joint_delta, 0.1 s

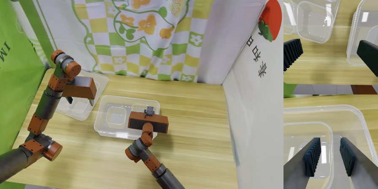R joints -77 108 42 -85 145 -76 -129, 518 -5 52, 70 2 -71, -2 -100 -6, 29. L joints -126 -91 116 -101 -19 133 -35, 497 290 141, 1 -1 -100, 0 -100 1, 88. Camera 67 -24 953, 52 6 -85, 12 -99 0

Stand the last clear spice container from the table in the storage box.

R500500500500500500500501 L500500500500500500500501
